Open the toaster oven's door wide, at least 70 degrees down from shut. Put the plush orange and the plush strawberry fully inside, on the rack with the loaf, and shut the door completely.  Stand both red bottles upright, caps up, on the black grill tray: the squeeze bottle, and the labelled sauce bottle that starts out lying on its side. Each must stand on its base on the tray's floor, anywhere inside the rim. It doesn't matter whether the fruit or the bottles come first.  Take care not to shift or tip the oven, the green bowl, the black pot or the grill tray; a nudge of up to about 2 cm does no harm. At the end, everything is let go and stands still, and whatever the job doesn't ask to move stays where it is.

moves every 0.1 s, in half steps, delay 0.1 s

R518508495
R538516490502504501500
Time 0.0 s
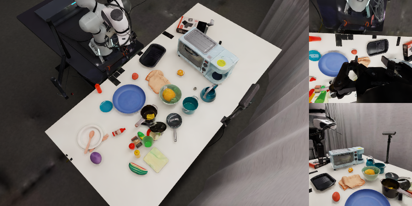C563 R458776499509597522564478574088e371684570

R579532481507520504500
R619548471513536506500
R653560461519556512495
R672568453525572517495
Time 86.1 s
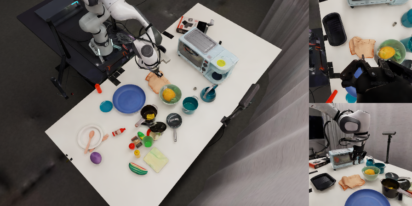C563 R503799456516596523566508425045e421691528

R393542336485512531500
R391542337484512532500
R389542336482512531500
R387542335482512531500
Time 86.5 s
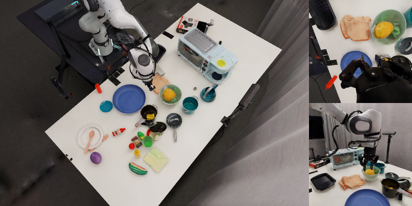C563 R489803432504599512560507420048e425697520

R385542334481514531500
R386544333478514531506
R384546332476514531506
R385548330476514531500
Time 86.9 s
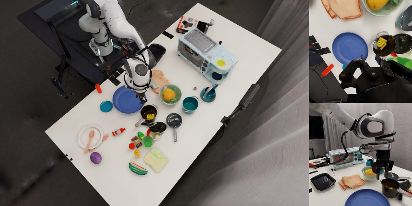C563 R474808409491600501553506415052e428704512

R384552329477514529500
R382560333480512526500
R381568334482510522500
R394582363488506516500
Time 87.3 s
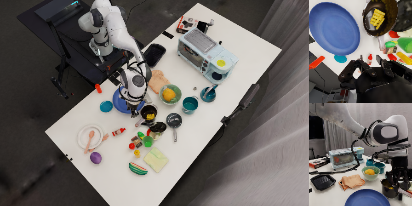C563 R461812390480598491547502412055e431714504

R407592390492504512500
R433584427497500510500
R452570452499498506500
R469544472
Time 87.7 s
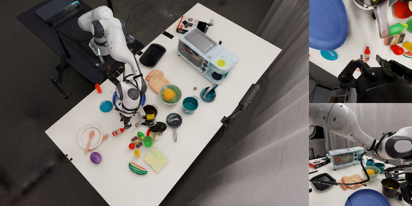C563 R448824374474596487543499410055e431727494

R478522482
R478510487
R477504489
R473506491
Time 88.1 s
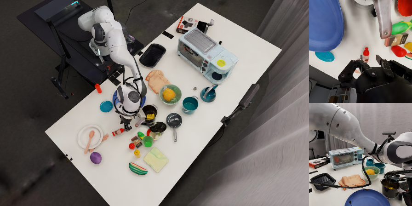C563 R448828371473595485544499410055e431732492

R474508494
R480508495
R492506498
R500502500
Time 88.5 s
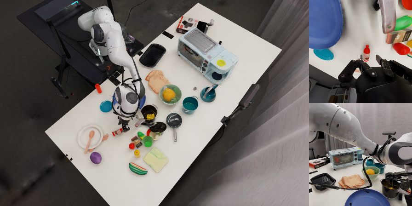C563 R444829370472595486544499410055e430732491

R505500504
R505498504
R504498506
R504498506
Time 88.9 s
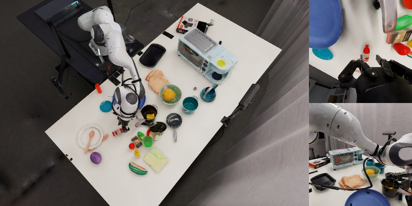C563 R444830370472595486545500411055e430733490

R502498505
R502498505
R500498504
hold
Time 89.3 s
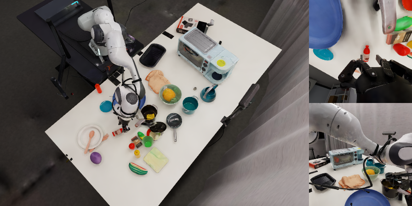C563 R445830370473595486545500411055e430733490

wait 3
R486522497
R474544494
R470568489502498501500
R468584484
R474578480
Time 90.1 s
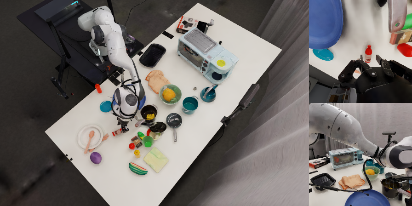C563 R442832371471595488544502410055e430734490

R483566476
R494540477495498496500
R503520477494498495500
R506508478494498495500
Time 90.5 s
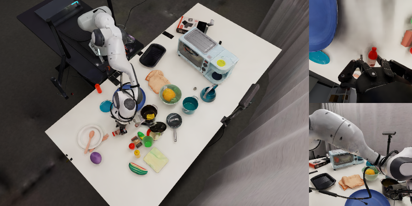C563 R438843371470595489544504410055e430740488

R505504480495498496500
R504504482495498496500
R503506484
R503508486
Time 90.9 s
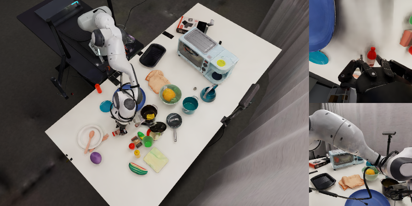C563 R438843369471595488544502410055e430740488

R504508491
R504506495
R504502497
hold
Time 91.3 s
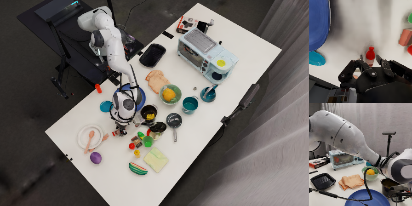C563 R438844368472595486545500411055e429741487

hold
hold
hold
hold
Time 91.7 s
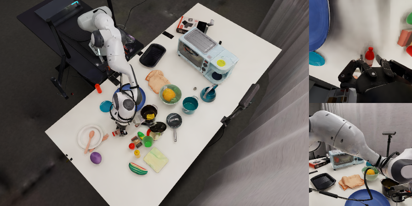C563 R439844368473595486545500411055e429741487

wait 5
R498500504502500501460
R498500504502500501460
R498500504502500501460
R498500504502500501460
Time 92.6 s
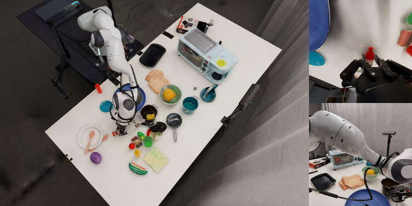C563 R439844368473595486545500411042e429741487

R498500504502500501467
R498500504502500501468
R498484504502500501468
R498470504500500500469
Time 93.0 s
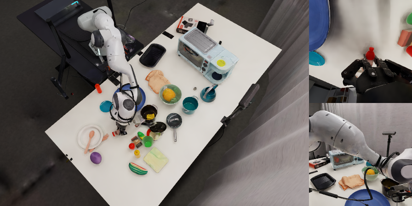C563 R439844368473595486545500411032e429741487

R506448514
R512426526
R525412563506498496490
R536406598512496495490
